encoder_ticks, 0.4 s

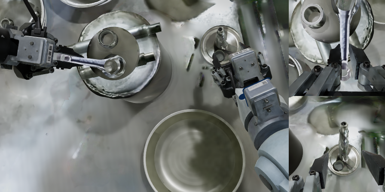R joints -41 35 -44 91 60 1 19, 462 -207 126, 70 29 -66, 38 -92 0, 54. L joints 5 -41 54 -95 -19 21 50, 424 63 256, 0 -51 -86, -99 15 -9, 13. Camera 300 -194 880, 9 21 -97, 2 -98 -21
1580,2443,1543,3086,2733,2063,2261,54,2100,1585,2662,970,1832,2287,2613,13

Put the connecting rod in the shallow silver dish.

1570,2389,1595,3181,2745,2016,2279,55,2096,1588,2658,964,1830,2290,2617,0
